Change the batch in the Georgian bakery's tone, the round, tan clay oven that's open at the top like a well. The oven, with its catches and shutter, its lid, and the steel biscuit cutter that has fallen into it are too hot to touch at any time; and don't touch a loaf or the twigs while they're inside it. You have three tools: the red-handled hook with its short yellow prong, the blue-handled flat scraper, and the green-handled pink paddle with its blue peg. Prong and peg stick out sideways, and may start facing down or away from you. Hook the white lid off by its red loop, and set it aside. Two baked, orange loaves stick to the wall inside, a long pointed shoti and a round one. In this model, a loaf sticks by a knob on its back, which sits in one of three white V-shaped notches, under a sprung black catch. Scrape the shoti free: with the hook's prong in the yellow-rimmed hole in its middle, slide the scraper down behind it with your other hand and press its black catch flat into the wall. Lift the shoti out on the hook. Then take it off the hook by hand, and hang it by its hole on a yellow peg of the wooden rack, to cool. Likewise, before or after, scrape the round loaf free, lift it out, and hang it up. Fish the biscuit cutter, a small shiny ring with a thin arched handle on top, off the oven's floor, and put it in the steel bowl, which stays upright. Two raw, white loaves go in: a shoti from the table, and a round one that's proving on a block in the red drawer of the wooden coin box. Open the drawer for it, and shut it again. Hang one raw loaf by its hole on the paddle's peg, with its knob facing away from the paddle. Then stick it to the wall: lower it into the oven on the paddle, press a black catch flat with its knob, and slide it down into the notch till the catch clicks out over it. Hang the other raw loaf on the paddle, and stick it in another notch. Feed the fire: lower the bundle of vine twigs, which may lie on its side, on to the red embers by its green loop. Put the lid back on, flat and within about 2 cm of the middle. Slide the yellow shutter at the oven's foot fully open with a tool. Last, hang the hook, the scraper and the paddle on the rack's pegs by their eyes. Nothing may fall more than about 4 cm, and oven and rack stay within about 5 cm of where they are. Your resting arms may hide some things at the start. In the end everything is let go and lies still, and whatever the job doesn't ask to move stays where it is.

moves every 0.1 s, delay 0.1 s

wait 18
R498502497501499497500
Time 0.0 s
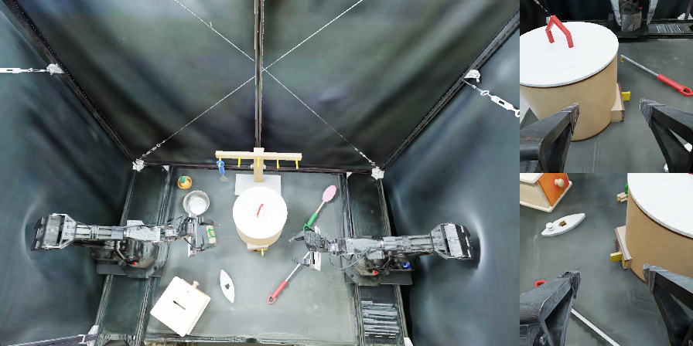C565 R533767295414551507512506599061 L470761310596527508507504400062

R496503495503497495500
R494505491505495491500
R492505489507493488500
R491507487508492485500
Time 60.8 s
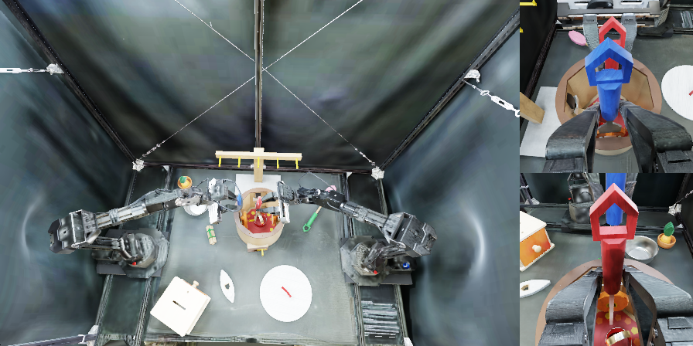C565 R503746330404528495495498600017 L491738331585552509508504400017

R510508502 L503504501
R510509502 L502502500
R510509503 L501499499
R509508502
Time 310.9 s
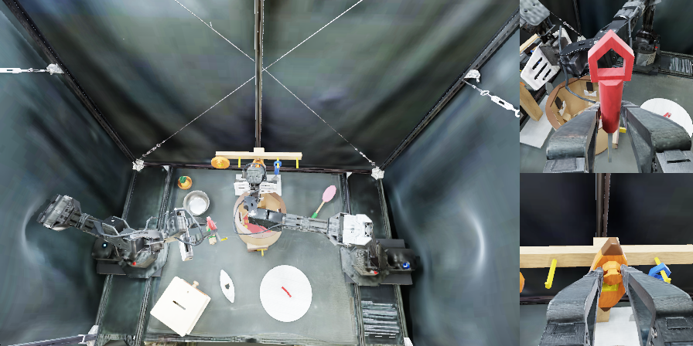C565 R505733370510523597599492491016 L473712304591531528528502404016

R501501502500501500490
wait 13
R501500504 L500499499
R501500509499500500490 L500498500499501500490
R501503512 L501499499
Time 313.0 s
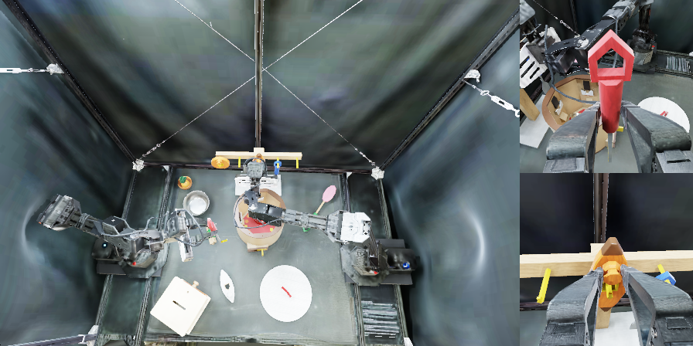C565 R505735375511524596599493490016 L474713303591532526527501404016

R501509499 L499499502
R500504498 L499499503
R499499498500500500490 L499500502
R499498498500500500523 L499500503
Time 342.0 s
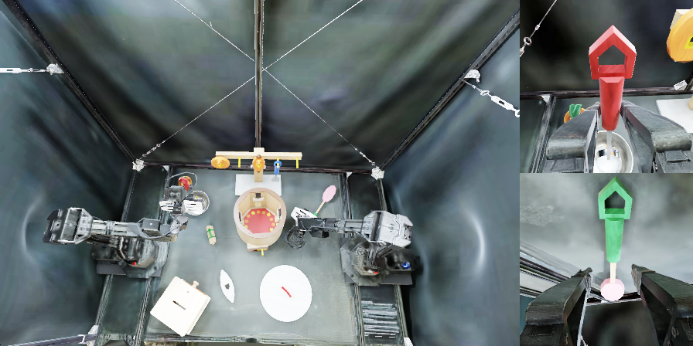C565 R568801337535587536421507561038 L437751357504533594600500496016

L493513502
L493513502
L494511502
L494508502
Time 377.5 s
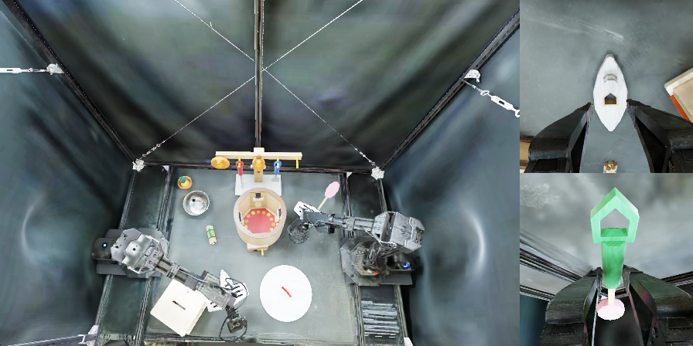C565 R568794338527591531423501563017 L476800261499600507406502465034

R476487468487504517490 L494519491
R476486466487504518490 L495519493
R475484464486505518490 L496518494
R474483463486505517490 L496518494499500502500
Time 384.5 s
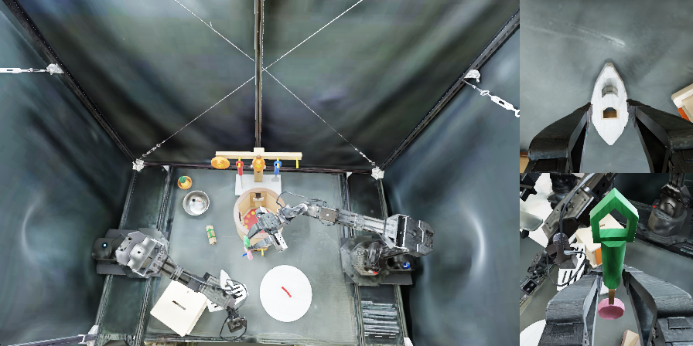C565 R494730292418540458455501589017 L476806260499600507407502465034

L493517496
L492516498500500503500
L493512498
L495509497
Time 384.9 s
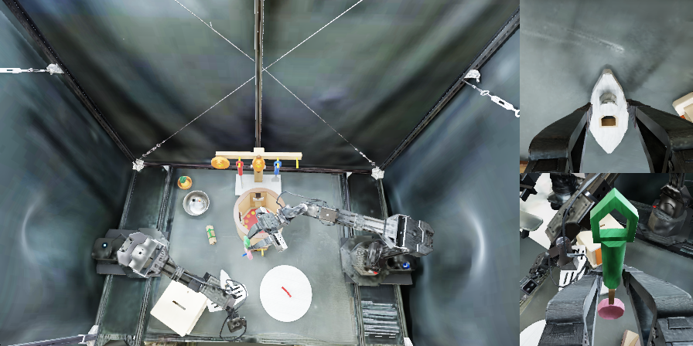C565 R494730292418540458455501589017 L475810260498600507407501464034

L496507497
L500502497499500500500
L504497497499500499500
L503498497
L503498497
L503498496
L503498496
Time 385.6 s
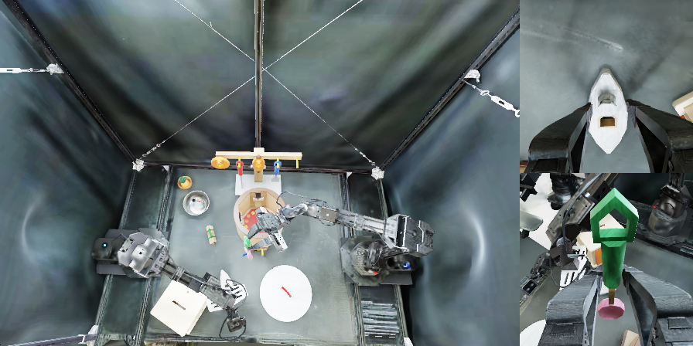C565 R494730292418540458455501589017 L475809260498600507406501465034

L504498496
L504498496
L504498496
L503498497
L503498497
L502499497
L502499496
L502499496
L502499497
L502499497
L502499497
L502499497
L501499497
L501499497
L501500498
L502499498
L502499498
hold
L501500498
L501500498
L501500498
L501500498
L501500499499500499466
L501500499500500499466
L500500499500500500480
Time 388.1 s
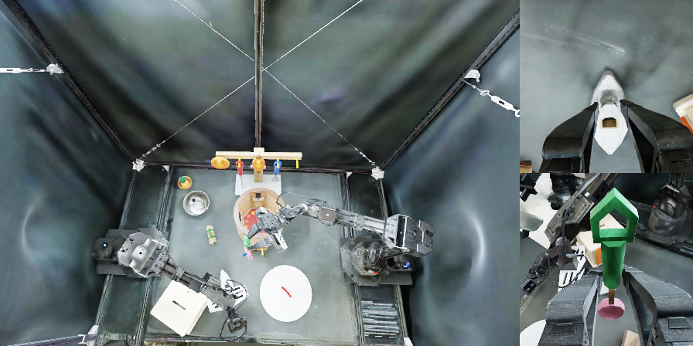C565 R494730292418540458455501589017 L476809260499600506406502465016

L499500500500500500484
L499500499500500500484
L499500500500500500484
L499490499
L500481499
L500469499
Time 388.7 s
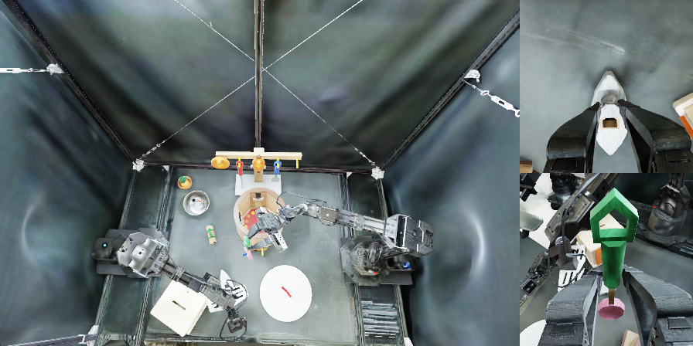C565 R494730292418540458455501589017 L476807260499600507406502465016

L500462498
L500465499
L500470499
L500483498
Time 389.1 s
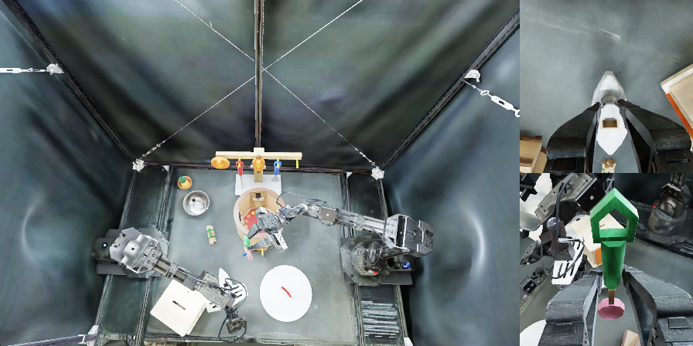C565 R494730292418540458455501589017 L476795260499600507407502465016

L501492499
L499500500
L498503502
L498503502
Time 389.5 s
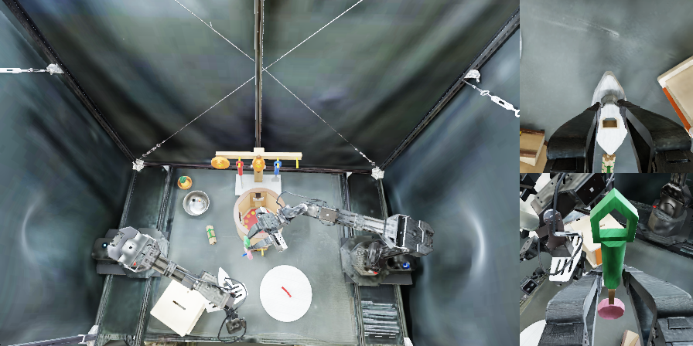C565 R494730292418540458455501589017 L476794260500600506406502465016

L497503502
L497503502
L497502502
L498501501
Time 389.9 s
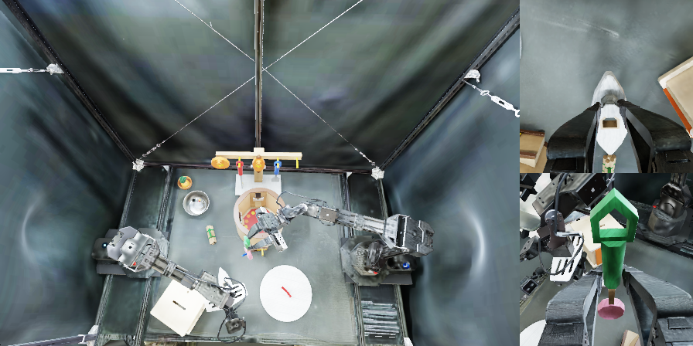C565 R494730292418540458455501589017 L476794260500600506406502465016

hold
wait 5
L500498501501497498490
L499496501501495496490
L500493501500491491490
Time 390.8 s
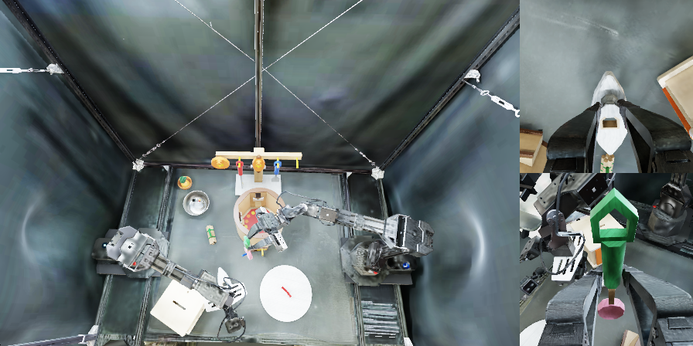C565 R494730292418540458455501589017 L475794261501600507408504462016

L502489500499489487490
L502487500499488484490
L502486499499488483490
L502487500499488483490
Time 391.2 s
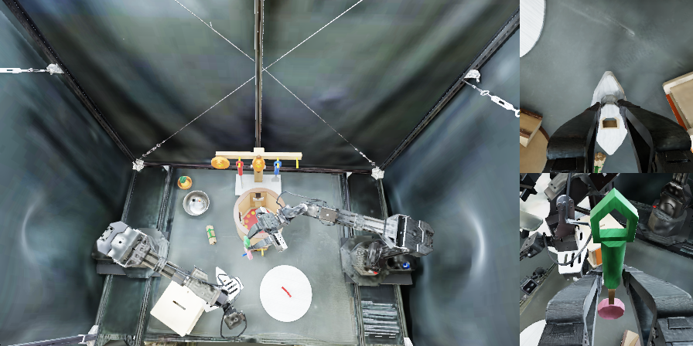C565 R494730292418540458455501589017 L476789262517598506418518446016

L502487500499488483490
L502487501499488483490
L502486500498489482490
L503486501498489482490
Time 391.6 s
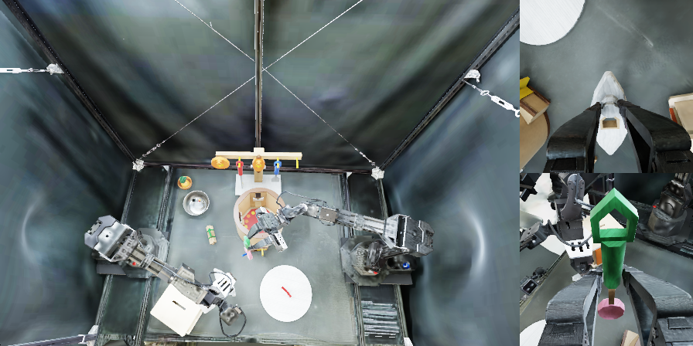C565 R494730292418540458455501589017 L477784264536593508434531432016

L503486501498490482490
L503486501498490482490
L503486502497490482490
L502486503497490482490
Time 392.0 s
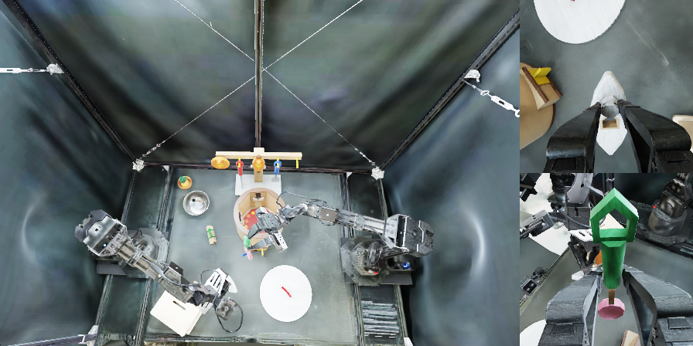C565 R494730292418540458455501589017 L478778265554584510454539420016

L502486504498490482490
L501486504498490482490
L501485505498490482490
L501486505498490482490
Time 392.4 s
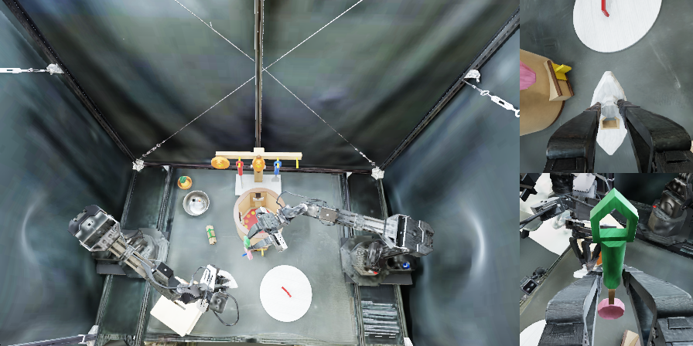C565 R494730292418540458455501589017 L479773268568571515478540411016

L501486506498491482490
L501486507498491482490
L500486507498491482490
L500486508499491482490
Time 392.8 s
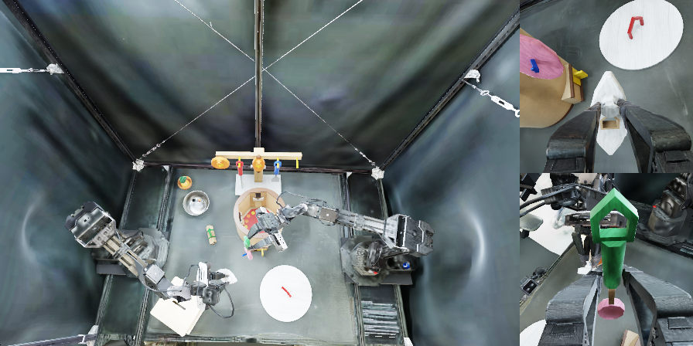C565 R494730292418540458455501589017 L479767272579557522500536407016

L500487507499491482490
L499487508498491482490
L499486509498491481490
L499488509499491481490
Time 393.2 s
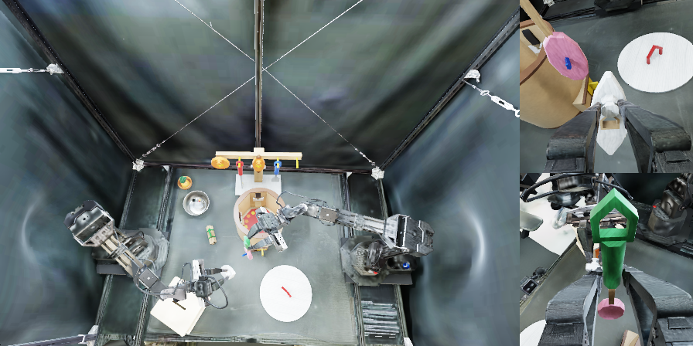C565 R494730292418540458455501589017 L478762276586540531521526406016

L499490507500492482490
L498491508499492482490
L498491508499492482490
L497491508499493482490
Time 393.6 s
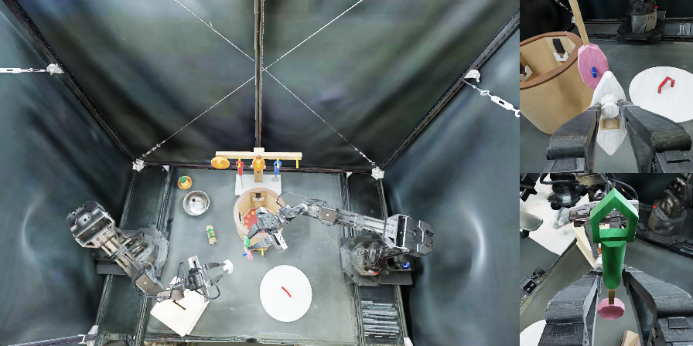C565 R494730292418540458455501589017 L478757281589523540538513409016

L498491507500493483490
L504492505501495487490
L510494503501497491490
L512496502501499494490
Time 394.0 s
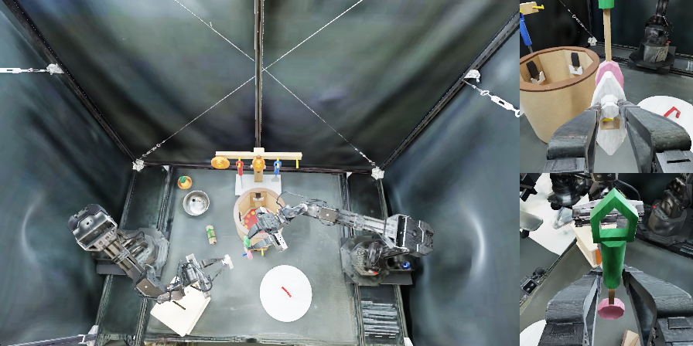C565 R494730292418540458455501589017 L478753284588510546547502411016

L513498503502499496490
L513499501502500498490
L512501500
L512502499
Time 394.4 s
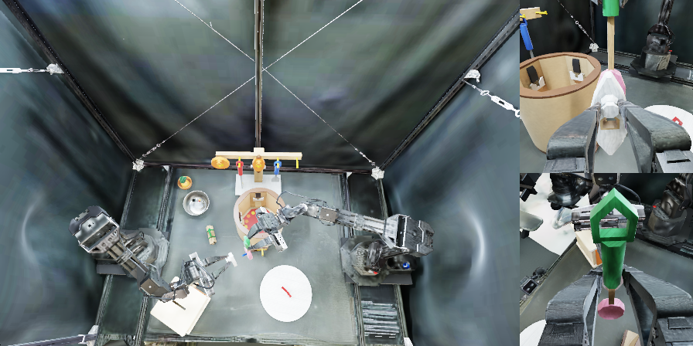C565 R494730292418540458455501589017 L481753286588508548548500412016

L511502498
L508501497
L506500497
L502502497
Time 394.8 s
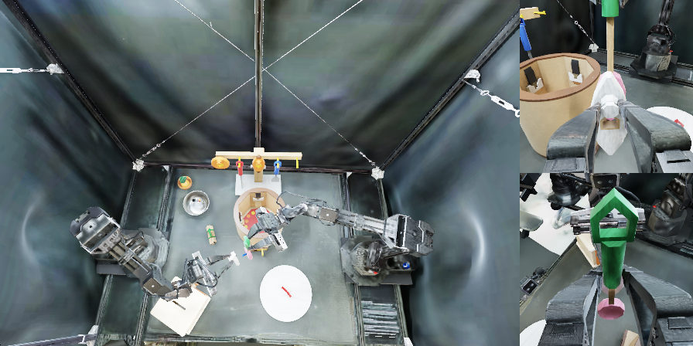C565 R494730292418540458455501589017 L483753287588508548548500412016

L500501497
L500501497
L500501497
L501502497
L501502497
L501502497
L501503498
L501503497
L501503497
L501503498
L501503497
L501502497
L501503498
L501503497
L501502497
L501503497
R499499500 L505501498
R499501500 L509499498
R499501500 L511498498
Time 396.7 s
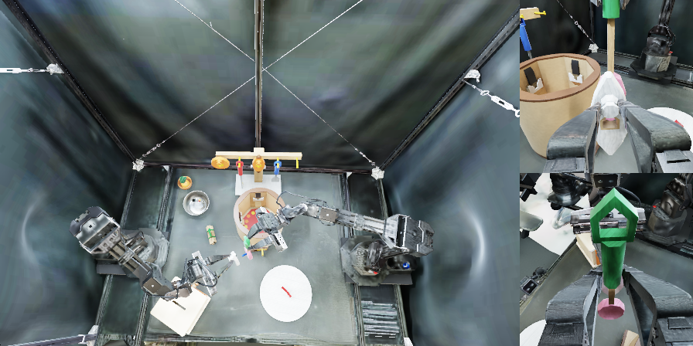C565 R494730292418540458455501589017 L483753287588508547548499412016

L512498499503501499490
L512498498503502500490
L510499497503501500490
L506500496
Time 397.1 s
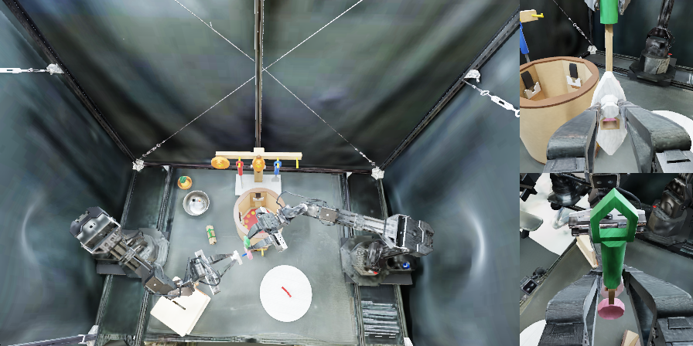C565 R494730292418540458455501589017 L485752288588507547547500412016

L504500496
L502502498
L500503500501500500490
L499503500
L499503500
L500503499
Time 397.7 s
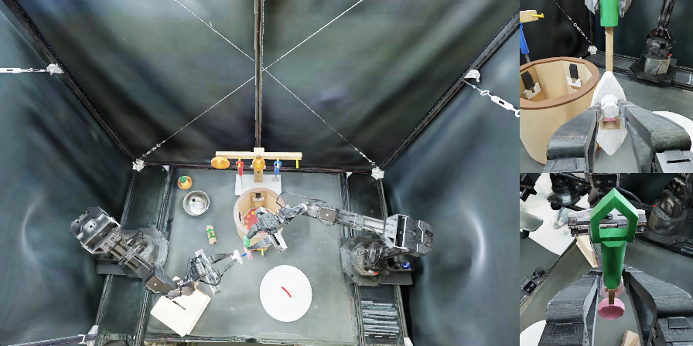C565 R494731292418540458455501589017 L485751288588507547547499412016

L501503498
L501503498
L501503498
L501503499
L501503498
L501503498
L501503498
L501503499
L501503498
L501503498
L501503498
L501503498
L501502499
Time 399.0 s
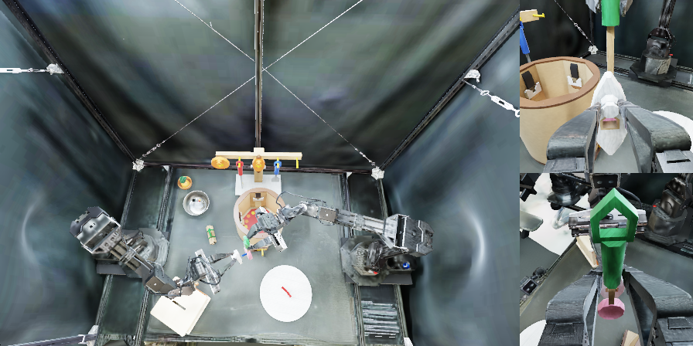C565 R494731292419540458455501589017 L485752288588507547548500412016

hold
hold
hold
hold
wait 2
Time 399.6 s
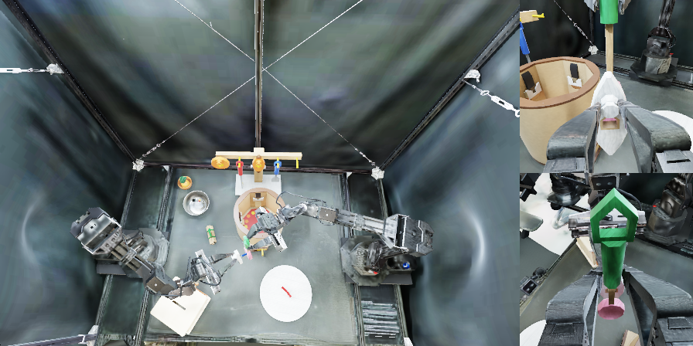C565 R494730292418540458455501589017 L485752288588507547547501412016

hold
R499500500 L505500499
R498501499499500500490 L509500498
L511498500
L511497503
L511496505
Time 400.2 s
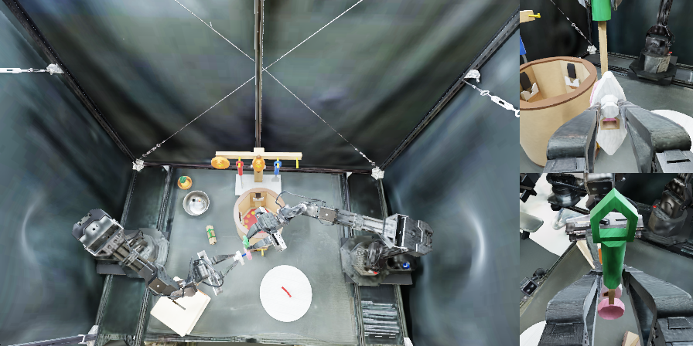C565 R494730292418540458455502589017 L488753288588507547547502412016

L511496505
L508496503
L508497503
L508496503
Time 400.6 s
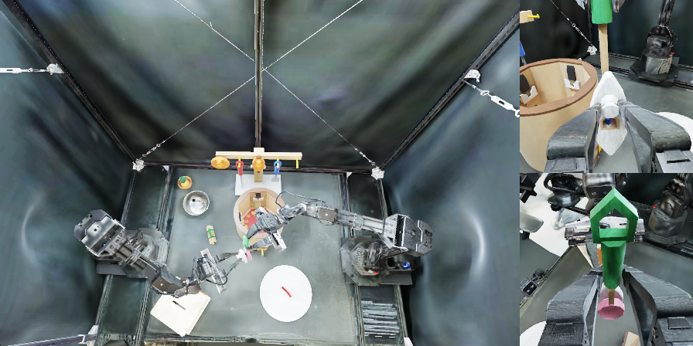C565 R494731292418540458455502589017 L490753289588507547547502412016

L507496503
L505496502
L503496501
L501497503
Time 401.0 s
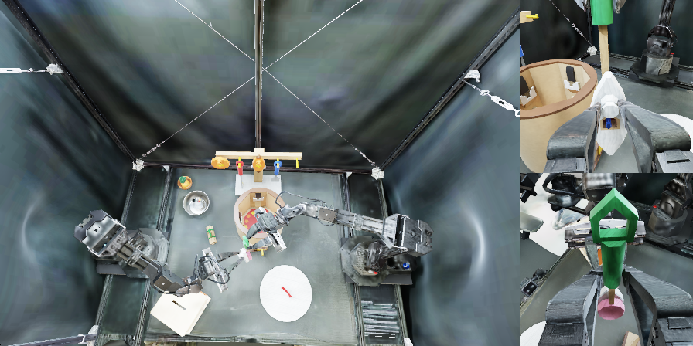C565 R494731292418540458455502589017 L491753290588507547547502412016

L499497504
L499497503
L499498503
L499498504
L500497503
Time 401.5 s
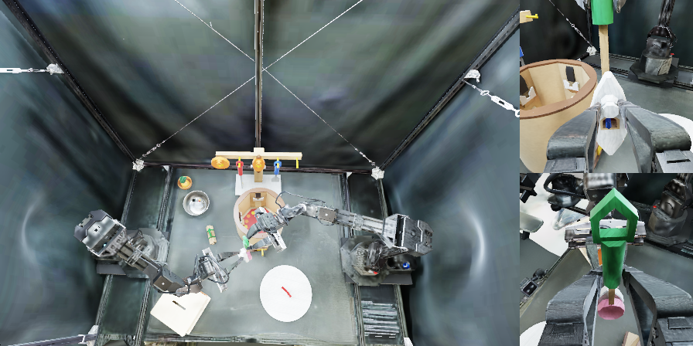C565 R494731292418539458455502589017 L491753290588507547547501412016

L500497504
L500497504
L500497504
L500497503
L500497503
L500497503
L500497503
L500497503
L500498503
L500498503
L500498503
L500498503
L500498503
R502501499500499499490 L500499503499498500490
R503502499 L501501504498497500490
R502502499 L499506504499497500490
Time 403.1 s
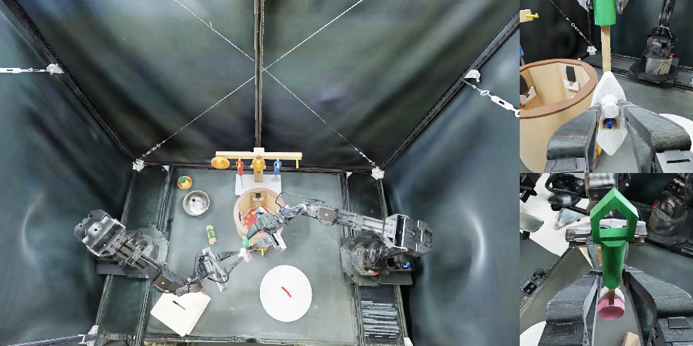C565 R494731291419540457454502589017 L491753291588508547548501412016

L499511503500499501490
R500500500 L499510502
R499499500 L499507502
L499504501
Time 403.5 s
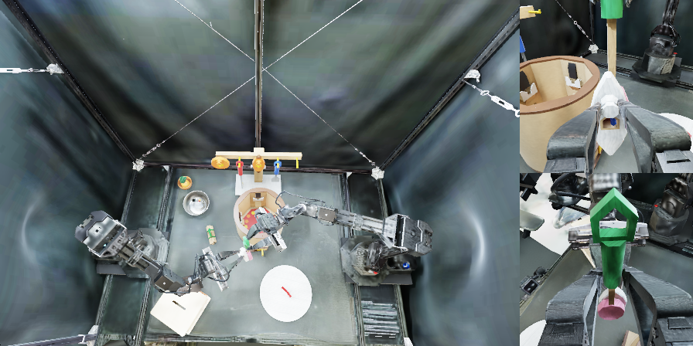C565 R494731291419540457454502589017 L491755291587507548548500412016

R499498500 L500503500500500500490
R499497500 L500502500500500500522
R499497500 L500502500500500500522
L500502500500500501518
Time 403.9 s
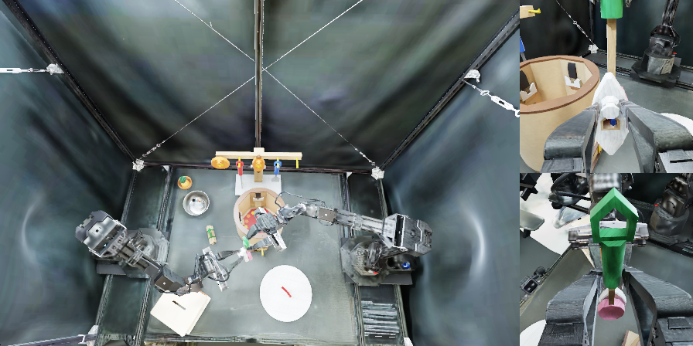C565 R494731291419540457454502589017 L491755291588507548548500412034

R500498501 L499502499
L499502499
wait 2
L490500494
L481498489
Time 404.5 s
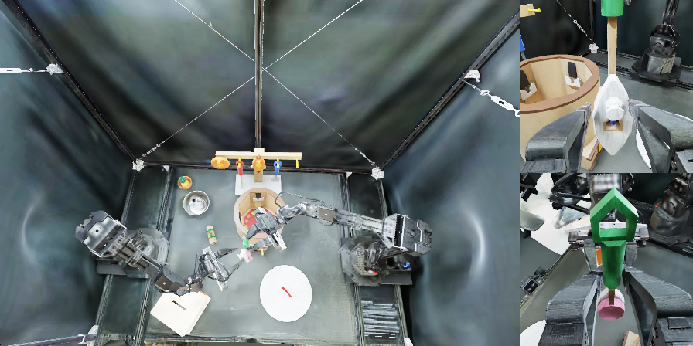C565 R494731291419540457454502589017 L490755291587508549549500413037

L472497481
L468497478501502501500
L476500481502505505500
L485503485503508509500
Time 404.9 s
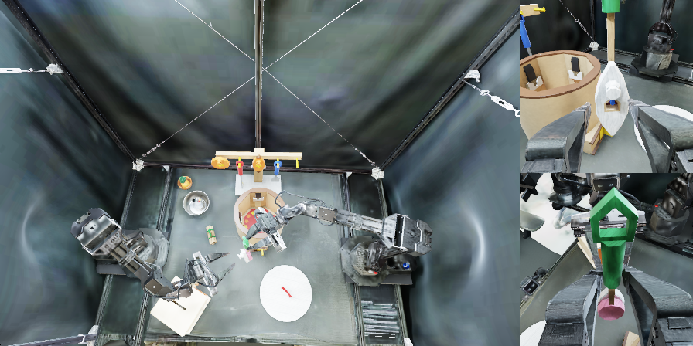C565 R494731291419540457454502589017 L481754285588509547547502412037

R499488504501502501490 L492504490504510513500
R499476508501503502490 L494505492505512516500
R498466515501506502490 L495505491505512515500
R499460520502508502490 L496504491504512514500
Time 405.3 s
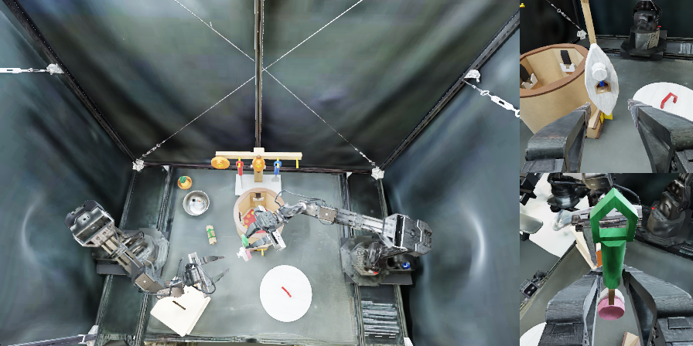C565 R493725293418540459457502590017 L478755282591521535533515407037

R500464521502508502490 L497504494503510511500
R502465523502508502490 L498501493502510510500
R502464525502509502490 L499499492502510509500
R502465526502510502490 L500497491502509508500
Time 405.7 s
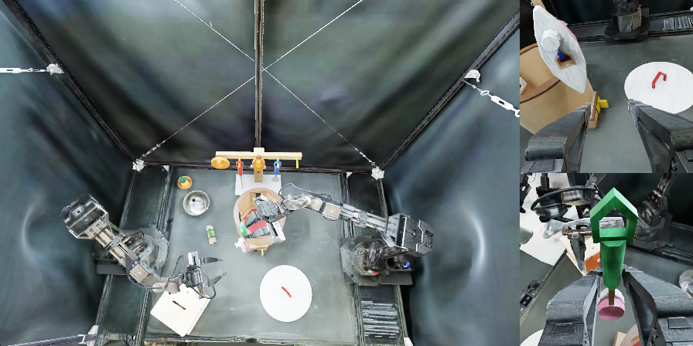C565 R492714300414540468466502594017 L476756280592531525518523404037

R506473533502510501490 L499498491502510509500
R509480538502510501490 L499499491503511509500
R510486539502510501490 L499499492502510508500
R511493540501509501490 L498501493502509508500
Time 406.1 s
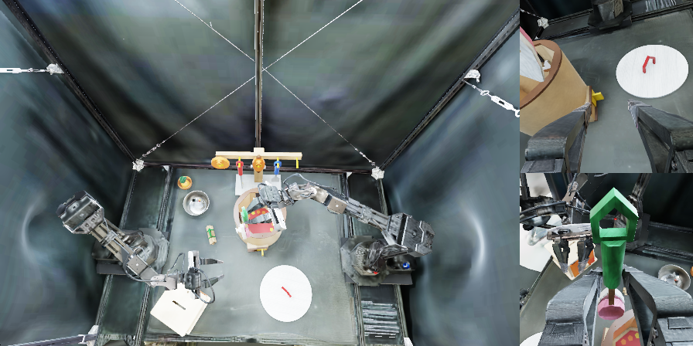C565 R494708311411540478477500597017 L475756278590540515503530405037

R512498540501509501490 L497502492502510509500
R514501540500509501490 L497502492502510509500
R514503539501508500490 L496503491503513510500
R513505537500508500490 L495504489503515511500
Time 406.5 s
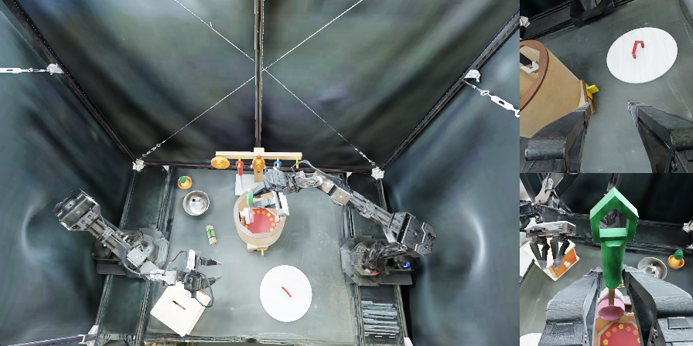C565 R498707324409539487486500599017 L473758276586550507486537408037

R509512527500506500490 L495506488503516511500
R505519517500504500490 L495506488503516511500
R503529508 L494506488503517511500
R502537504 L494506490502517510500
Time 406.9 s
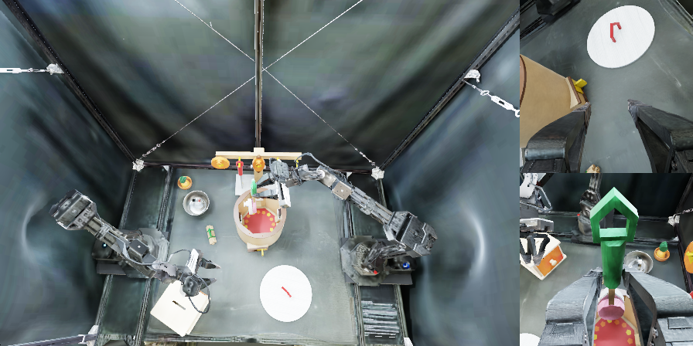C565 R499713331409539491491500600017 L469762274578562494461542418037

R503529503 L498503492499510506500
R502530504 L499504492498509506500
R501534503500502499490 L498506491501511507500
R500536504 L499507492501511507500
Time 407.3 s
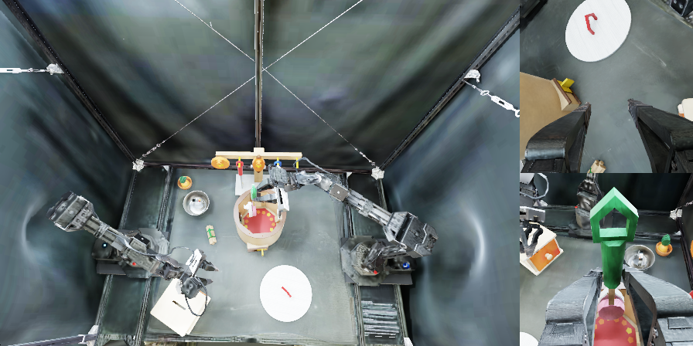C565 R499723331408540492491499600017 L467765273570570486444541428037

R501540503 L498508492500512507500
R501545501 L496509491500515508500
R501536500 L498505493499510506500
R501532500 L498506493498511506505
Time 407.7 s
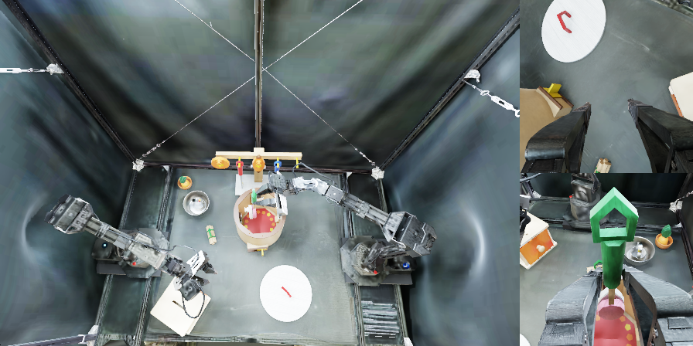C565 R499735332408540493492499600017 L464769272561576478430539440037

R502533500498500498490 L497507493499514507505
R502534500 L496509495499517509500
R502530500 L495511495499517509500
R502525500 L495511496498518509500
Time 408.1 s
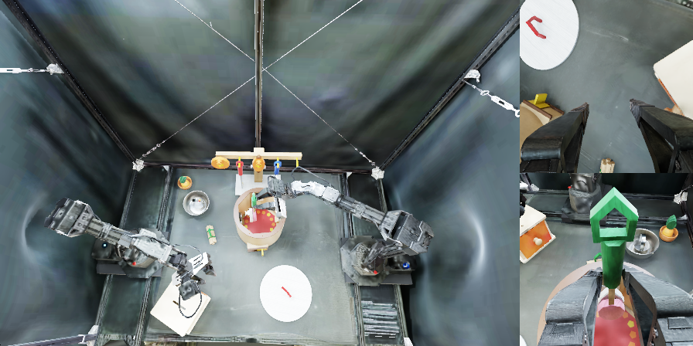C565 R499743332409540492492500600017 L461773271547583469415534460041

R502523500 L496510497498518509500
R502517499 L496509498497518509500
R502511499 L495509498496518508500
R502504498500500500490 L495509499495518508500
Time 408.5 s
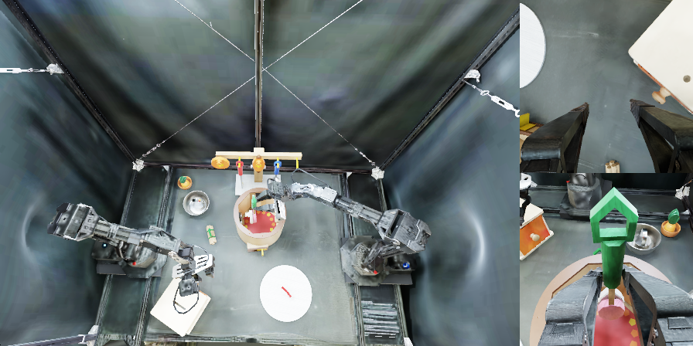C565 R499747332409540493492500600017 L457778272529587461404524484041

R502500497 L495509500495518508500
R503501497 L494510501495518508500
R503501497 L494511501495519507500
R503501497 L493511501495519507500
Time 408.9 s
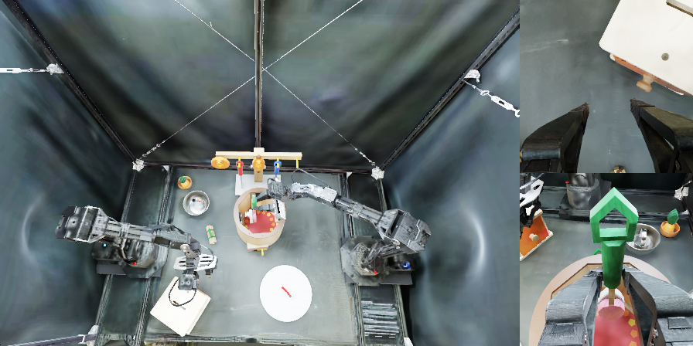C565 R499747332409540493492500600017 L453783273509588454401514509041

R503500497 L493511501495519507500
R503502497 L493511501495518507500
R503502497 L494511501495517507500
R503502497 L497507500496512505500
